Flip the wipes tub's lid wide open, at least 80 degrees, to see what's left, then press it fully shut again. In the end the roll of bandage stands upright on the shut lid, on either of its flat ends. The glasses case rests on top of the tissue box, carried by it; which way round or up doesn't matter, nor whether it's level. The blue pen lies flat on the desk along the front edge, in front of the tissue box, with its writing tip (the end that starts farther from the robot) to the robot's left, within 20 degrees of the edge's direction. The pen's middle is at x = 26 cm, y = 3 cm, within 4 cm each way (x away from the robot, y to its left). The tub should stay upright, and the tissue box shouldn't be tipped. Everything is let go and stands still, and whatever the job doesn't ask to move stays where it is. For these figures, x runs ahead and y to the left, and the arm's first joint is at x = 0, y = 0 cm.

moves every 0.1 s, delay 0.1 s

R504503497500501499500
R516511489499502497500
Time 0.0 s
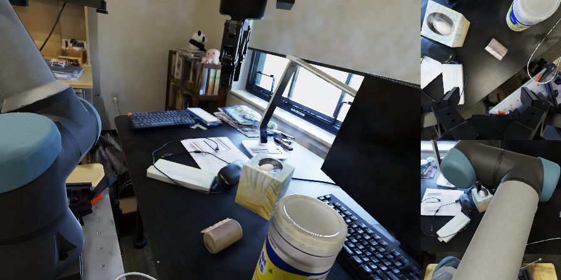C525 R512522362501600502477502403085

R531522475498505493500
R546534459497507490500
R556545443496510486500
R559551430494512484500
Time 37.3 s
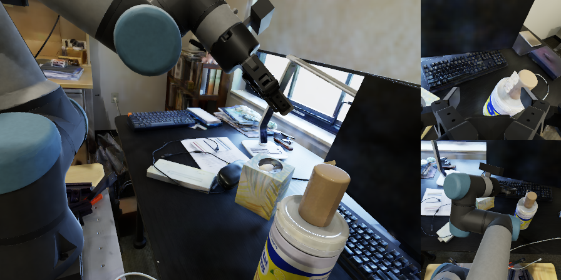C525 R539528352573563474486476404085

R539545583493472532500
R536558601493468537500
R527571615492464542500
R518561594494471534500
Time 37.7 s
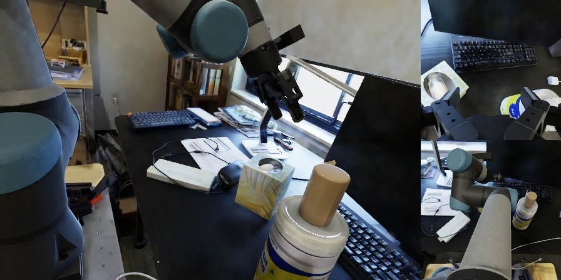C525 R550538374557581486518470406085

R509573607494467539500
R497581613494465542500
R494567590495472534500
R484572593495471535500
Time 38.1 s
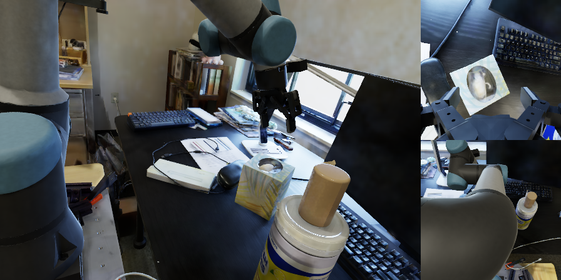C525 R553555399531595493552477418085

R476571587496473534500
R472568581496476532500
R474557565497481527500
R480540544498487518500
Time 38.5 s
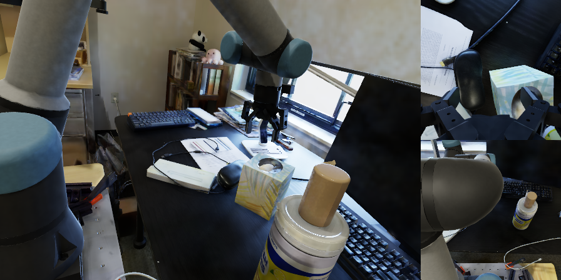C525 R550569418509599494572490431085

R487526525498492511500
R493515513499496506500
R496509506499498503500
R498506502
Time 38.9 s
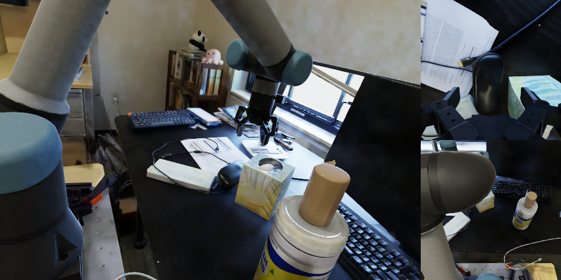C525 R545577429495600492580499439085

R498505501
R499504500
R499503500
hold
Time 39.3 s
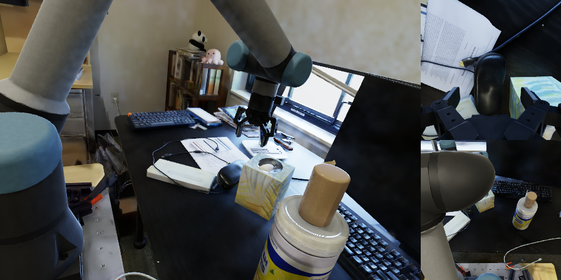C525 R545578429494599492580500440085

hold
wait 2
R500510499
R499529497
R498539496
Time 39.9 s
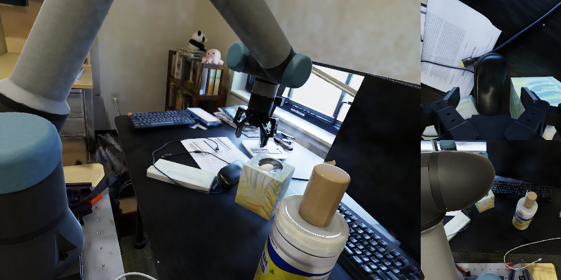C525 R545580429494599492580500440085

R498535496
R498526497
R499515497
R499508498
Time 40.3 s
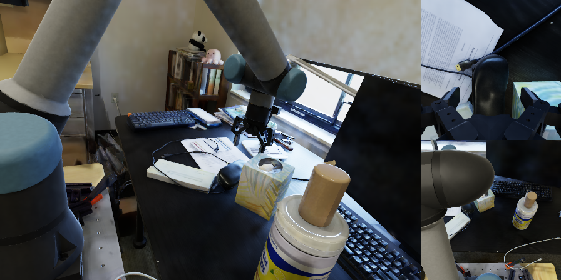C525 R544587429494599492580500440085

R500504498
hold
R500498499
R500497499
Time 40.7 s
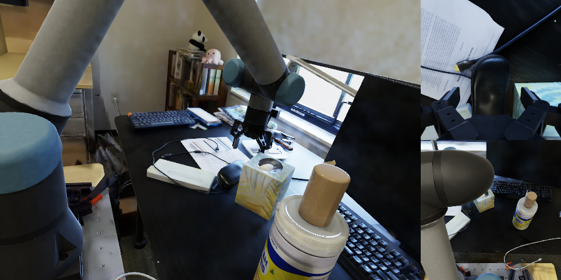C525 R544590428494599492580500440085

R500497500
R500497500
R500497500
R501497501
R501497501
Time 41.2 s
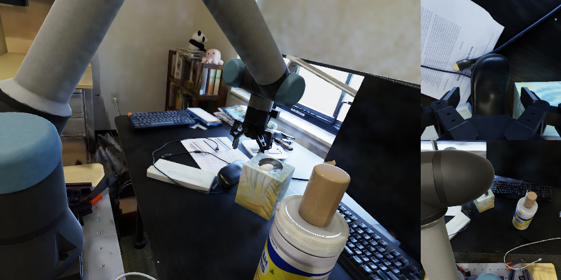C525 R544590428493599491580500440085

R501497501
R501498501
R501499501
hold
hold
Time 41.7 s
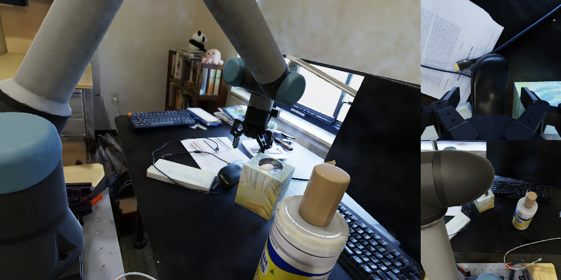C525 R544589428494599492580500440085

hold
R500506501500501500500
R500512501500503500500
R500517501500504500500
R499522500500504501500
R498524500500504501500
R497522499500504501500
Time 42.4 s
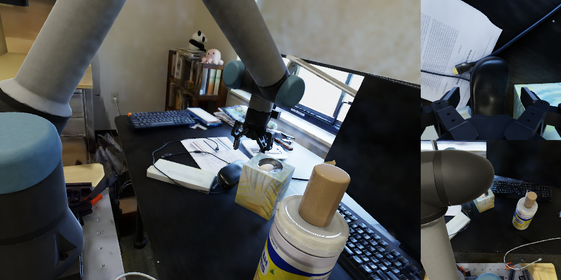C525 R545591429494600492578500438085

R497522499500503501500
R497520498
R497520498
R497519497
